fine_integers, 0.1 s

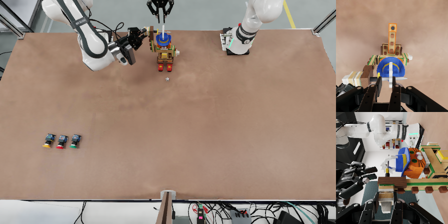R 133 -118 286, -65 76 -4, 2 -3 -100, 31. L 95 -22 331, 26 2 -97, 2 100 2, 25. Camera 826 28 928, -33 -2 -94, 0 100 -2
13297,-11790,28619,-15341,-5639,5411,3137,9474,-2173,33090,256,28819,268,2467

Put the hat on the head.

13679,-11895,28519,-15371,-5655,5412,23,9061,595,35063,-1355,30180,-297,5374
